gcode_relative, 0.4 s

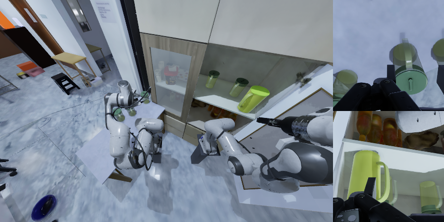R -164 -380 661, 62 -16 -76, 26 97 0, 89. L 193 495 380, 26 15 -95, -45 89 2, 52. Camera -454 136 1104, 63 2 -78, 2 -100 -1

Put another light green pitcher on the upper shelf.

T2 G91 G1 X63.0 Y46.0 Z-49.5 A3.9 B-6.4 C1.9 S52.0
